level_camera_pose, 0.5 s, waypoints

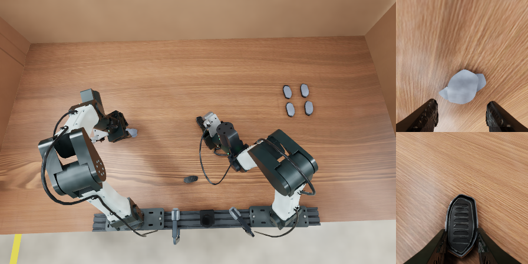R -3 889 324, -54 52 66, 78 0 63, 30. L -312 870 304, 27 96 12, -35 -2 94, 39. Camera 903, -4 95 32, 100 4 0
R499722331446552566578500563030 L422717326527596512465498594039

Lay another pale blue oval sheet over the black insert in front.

R499723331447553566578501563025 L421721326528596509467501595039
